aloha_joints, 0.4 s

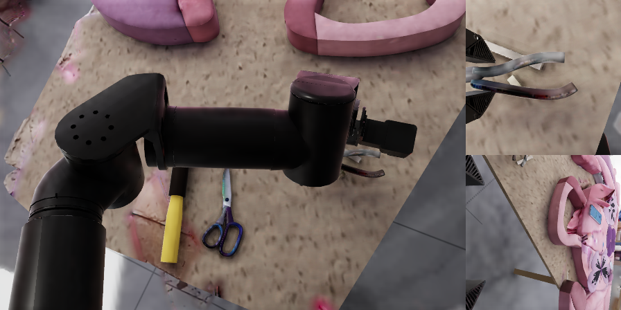R joints 26 -23 -73 -151 -5 72 88, 267 -448 316, 75 29 -59, 36 -93 0, 103. L joints 94 167 76 -97 27 70 -44, 440 0 60, 10 2 -99, -97 21 -10, 34. Camera 149 0 858, 34 22 -92, 7 -98 -21
[1.642, 2.919, 1.328, -1.686, 0.469, 1.229, -0.763, 0.33, 0.449, -0.404, -1.274, -2.630, -0.094, 1.249, 1.529, 1.00]

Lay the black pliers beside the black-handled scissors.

[1.630, 2.913, 1.334, -1.697, 0.471, 1.234, -0.764, 0.00, 0.449, -0.404, -1.274, -2.630, -0.094, 1.249, 1.529, 1.00]
